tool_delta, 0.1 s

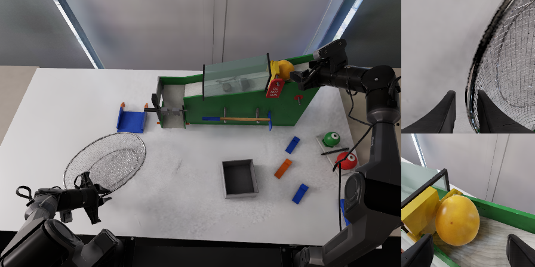R 296 557 499, -44 56 70, 84 -1 54, 69. L -344 813 183, 30 92 27, -34 -16 93, 22. Camera 875, -2 89 46, 100 2 0

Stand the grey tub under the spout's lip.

R500500500500500500499 L507510496497505507501
